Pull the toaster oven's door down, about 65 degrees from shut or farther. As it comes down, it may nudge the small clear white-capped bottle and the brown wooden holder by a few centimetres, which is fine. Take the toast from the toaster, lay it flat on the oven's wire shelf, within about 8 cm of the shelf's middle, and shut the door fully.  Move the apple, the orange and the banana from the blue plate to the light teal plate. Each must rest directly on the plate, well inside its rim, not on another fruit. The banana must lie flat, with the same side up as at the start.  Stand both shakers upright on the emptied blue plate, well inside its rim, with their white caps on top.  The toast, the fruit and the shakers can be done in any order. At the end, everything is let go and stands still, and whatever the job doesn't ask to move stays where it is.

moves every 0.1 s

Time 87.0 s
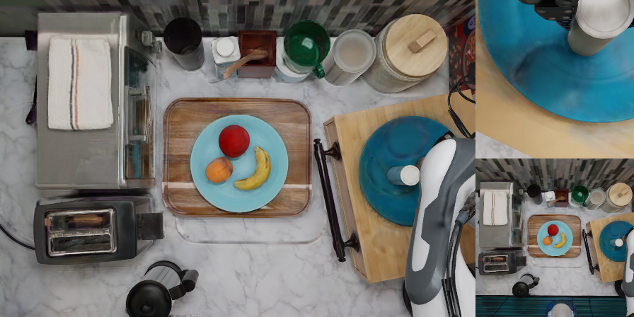C587 R610724256500600500557500418045e540617164

R500500499500500500522
R500500500500500500515
R500483500500500500506
R500466500
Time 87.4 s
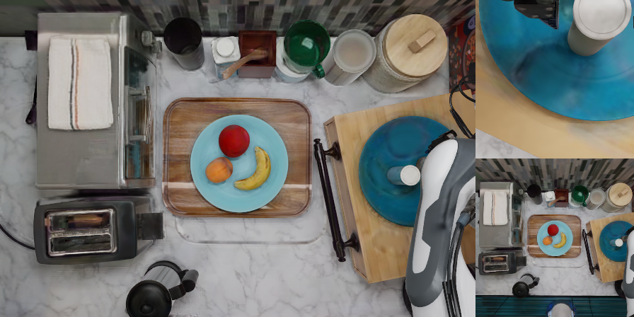C587 R610720256500600501557500418064e540616163

R497447497499500500524
R496443495499500500524
R487447490499500500522
R480451484499500500512
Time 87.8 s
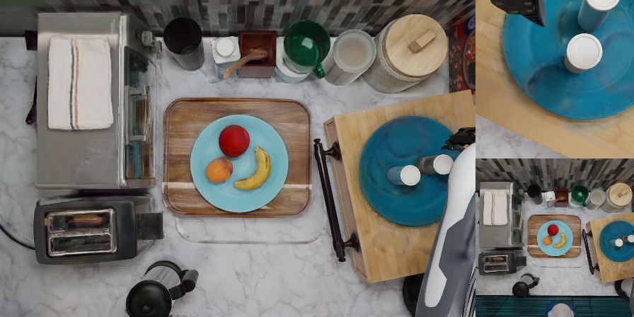C587 R607699254500600501557501418086e536612158

R485474488
R496494496
R504509501
R503504502
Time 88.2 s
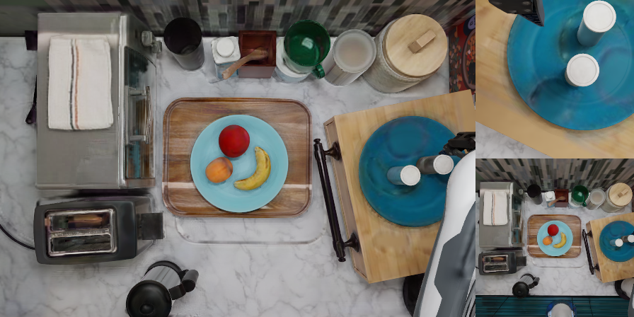C587 R603693251500600500557500418088e534610155

R501497500
R500498499
hold
hold
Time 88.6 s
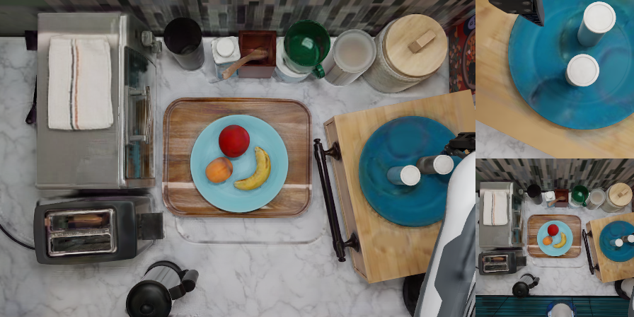C587 R603693251500600500557500418088e534610154

hold
hold
hold
hold
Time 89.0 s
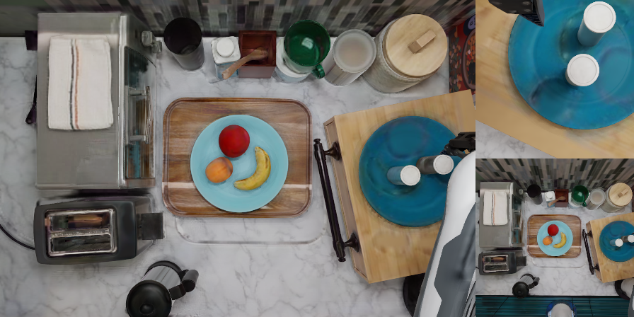C587 R604693251500600500557500418088e534610154

hold
hold
hold
hold
